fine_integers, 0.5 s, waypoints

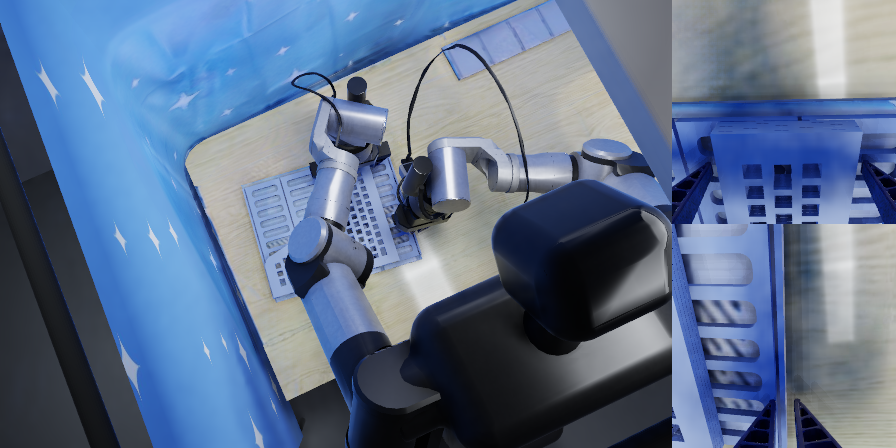R 250 -11 24, -5 15 -99, -14 -98 -14, 15. L 427 61 25, -1 -1 -100, -14 -99 1, 103. Camera 97 248 1373, 17 -8 -98, -42 -91 0
24990,-1134,2368,-29841,1995,879,1463,42691,6065,2465,31238,-2252,-69,10340

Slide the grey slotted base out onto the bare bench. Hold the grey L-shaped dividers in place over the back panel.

24965,-1147,2164,-29861,2000,884,1454,42704,6034,2382,31239,-2268,-83,4820
